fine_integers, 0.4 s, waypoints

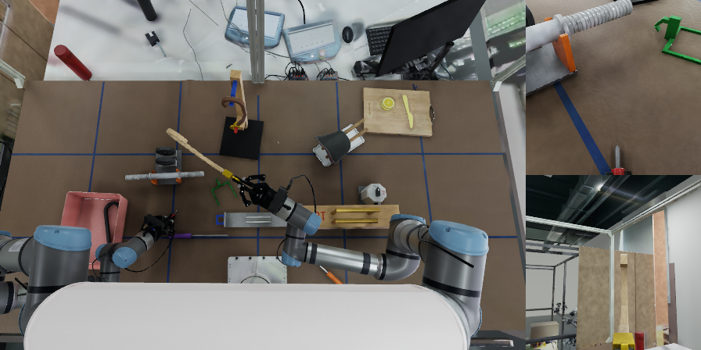R 382 63 408, 50 85 14, 86 -50 0, 7. L 293 394 17, 57 -35 -74, -52 -85 0, 12. Camera 146 -32 1460, 23 0 -97, -1 -100 0
38242,6256,40787,-14516,-8377,-16798,671,29341,39422,1725,26609,-7538,10236,1221

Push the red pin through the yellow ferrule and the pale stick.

38242,6248,40801,-14531,-8375,-16789,0,29396,37093,14759,26609,-7540,10233,0
